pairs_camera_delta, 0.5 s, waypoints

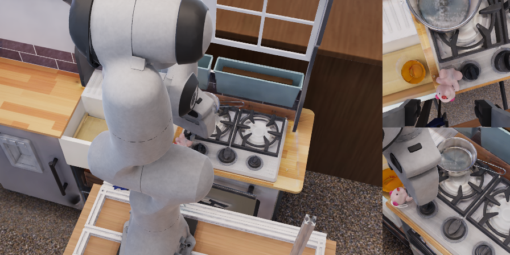R -33 8 1364, -2 69 72, 85 39 -35, 63. Camera 1194, 0 -58 -81

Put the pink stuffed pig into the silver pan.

position x=+0 y=+43 z=+41 rotation rx=+0.0 ry=+0.7 rz=+0.2 grip=+2
